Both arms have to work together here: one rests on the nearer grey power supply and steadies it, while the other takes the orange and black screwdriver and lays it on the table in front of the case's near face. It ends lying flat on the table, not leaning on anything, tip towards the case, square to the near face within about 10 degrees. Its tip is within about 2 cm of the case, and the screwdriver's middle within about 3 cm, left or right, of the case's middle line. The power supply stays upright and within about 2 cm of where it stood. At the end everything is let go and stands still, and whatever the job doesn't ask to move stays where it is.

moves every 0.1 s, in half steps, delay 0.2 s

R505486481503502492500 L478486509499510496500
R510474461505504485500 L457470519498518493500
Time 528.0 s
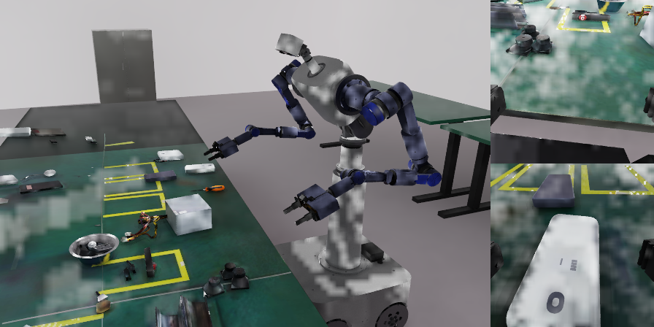C521 R447691792413537468465499594081e588674853 L537680596414538466463499593082e680664651

R512458443506504479500 L438452524499526491500
R514450433508504473500 L428446529498532489500
R513446428508506473500 L421442529496534488500
R513446428508506473500 L421442531496532488500
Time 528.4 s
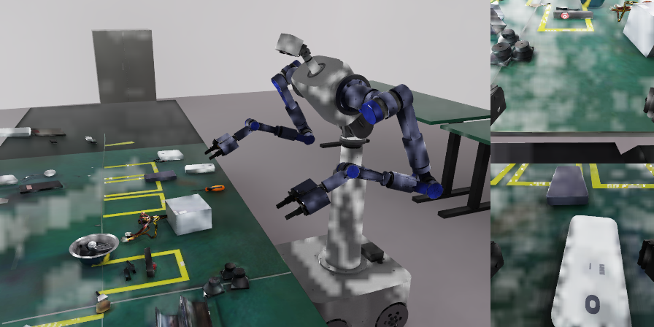C521 R450685780419552472467500594081e582679833 L525673601413545482480500598082e669669627

R516444427508506473500 L421440531497532490500
R516444427507506475500 L421438531497534490500
R516444427505506474500 L421438529498534489500
R516444427506506472500 L421438529498532489500
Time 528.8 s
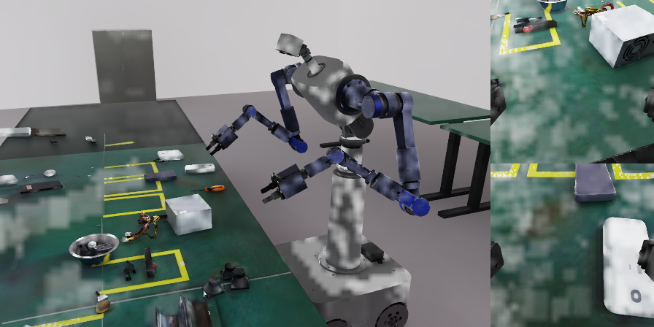C521 R453673765430568479471500596081e567679802 L509661607415553502504502600082e643670597

R516444425508506473500 L421438531497532490500
R516444425508506473500 L422440534497534490500
R514452437506504477500 L434448529499530491500
R513460447505504481500e433460455 L445454523498524493500
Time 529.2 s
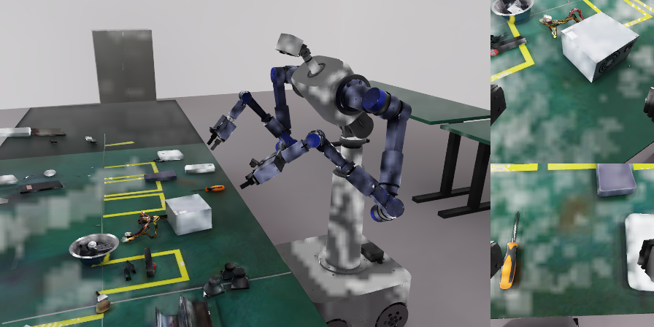C521 R456663751442580485475500597081e554671778 L494652613422560519525502597082e617664582

R509480474502502490500e455484488 L471476515499512496500
R501494498 L493490508
R501502503 L502502507
R503502503 L500502506
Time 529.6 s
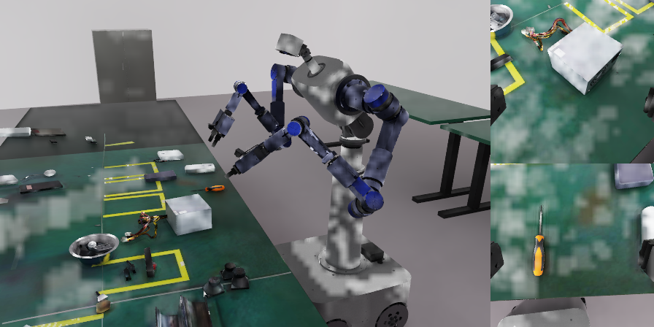C521 R458657741451586487476500597081e544663768 L485645615428563528537501593082e600657577

R503502503 L501502504
R503502503 L501502503
L501500503
hold
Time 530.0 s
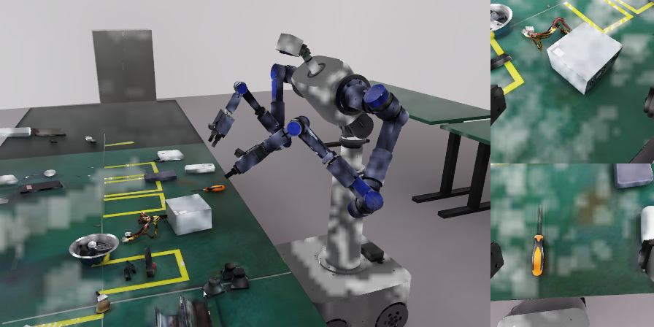C521 R458657742451586487476500597081e544664768 L485645616428563528537501593082e599657577

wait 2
L492506505e496500501
L467520522503504499500e482496504
L438540543505510498500e464490506
L413558558506510496500e449486511
L399574563506510496500e438480514
L392582563503510497500e433476516
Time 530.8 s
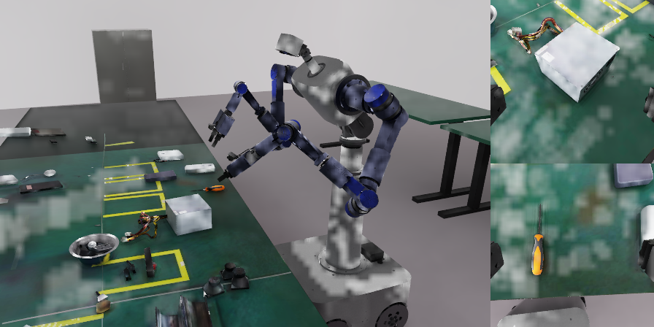C521 R458657742451586487476500597081e544664768 L476652622431564533541498591082e594656578

L393588555501506498500e429472519
L400586542498502499500e433470521
L411580528496500501500e438470520
L425566513493500502500e446472519
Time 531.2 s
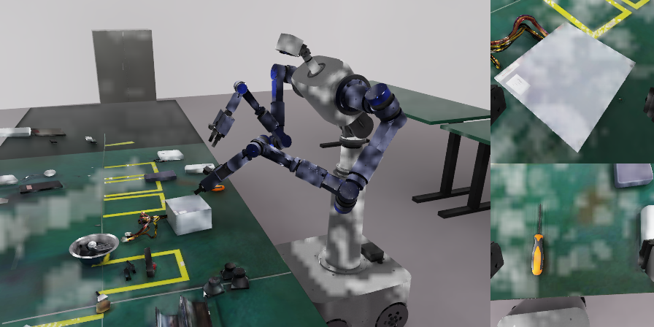C521 R458657742451586487476500597081e544664768 L454670635434565538546495589082e581651582

L442546501493500502500e459478515
L465524498e475486510
L487508500e490494503
hold
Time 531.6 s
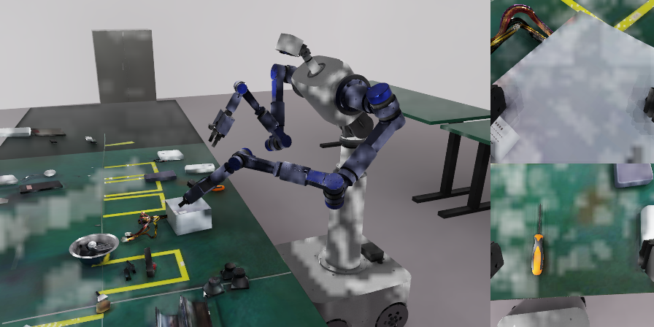C521 R458657742451586487476500597081e544664768 L440683637434566535546499589082e571646585

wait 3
L500502500
L500506500
L500508500
L500506500
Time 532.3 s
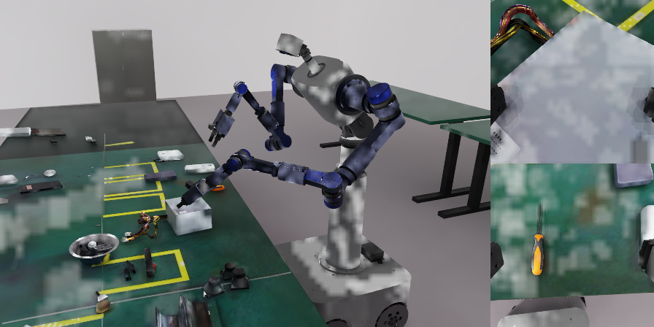C521 R458657742451586487476500597081e544664768 L439684637434566535546499589082e570645586

L500506500
L500506500
L500506500
L500506500
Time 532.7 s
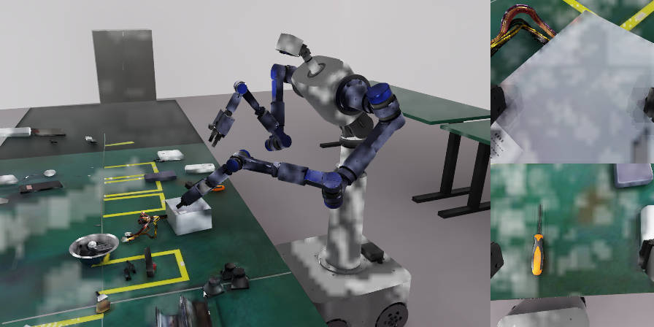C521 R458657742451586487476500597081e544664768 L438685637433566535546499589082e570645586

L500506500
L500506500
L500506500
L500506500
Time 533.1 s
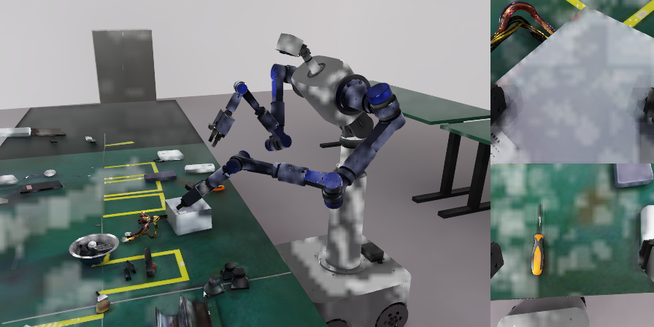C521 R458657742451586487476500597081e544664768 L438685637433566535546500589082e570646586

L502508501
L502508501
L500500500
L500500500
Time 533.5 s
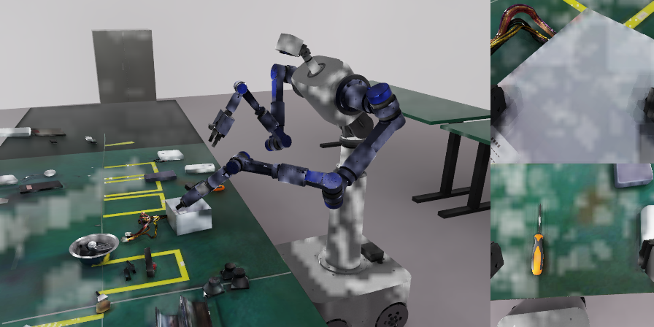C521 R458657742451586487476500597081e544664768 L438685637433565535546500589082e570646586

hold
hold
hold
L502504501
L500504500
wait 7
R497516490501502496500e503498499
R493556466504502489500e510498495 L502504501
R495604439504500482500e521500495 L502504501
R505638421506500479500e529500496
R523650419506500477500e529500496
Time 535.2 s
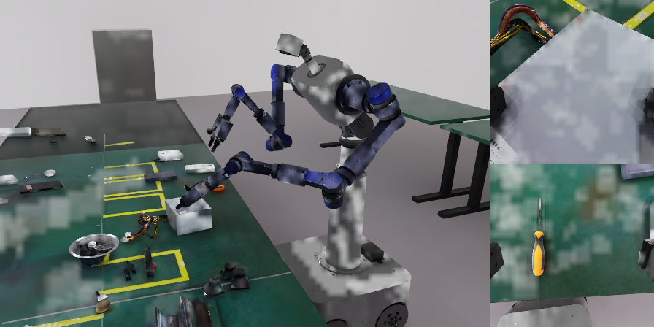C521 R457666737455589490477500597081e545664768 L438685637433565535546500589082e570646586

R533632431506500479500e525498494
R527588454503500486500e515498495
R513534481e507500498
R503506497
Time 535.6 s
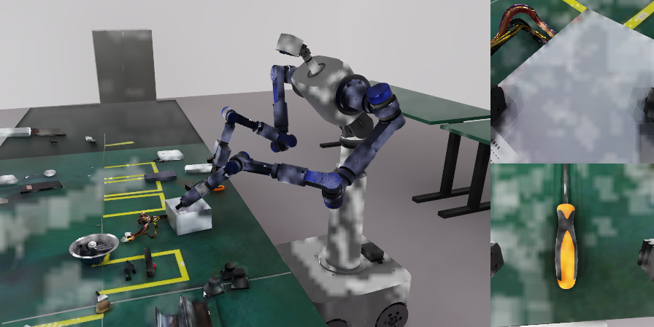C521 R462694723470595494478499597081e550664767 L438685637433565535546500589082e570646586

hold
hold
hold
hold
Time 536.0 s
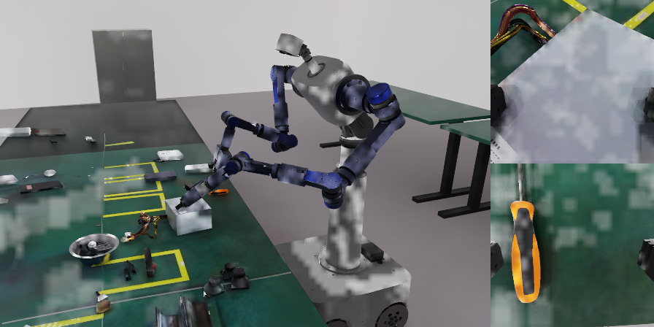C521 R463697721471596494477499597081e551664767 L438685637433565535546500589082e570646586

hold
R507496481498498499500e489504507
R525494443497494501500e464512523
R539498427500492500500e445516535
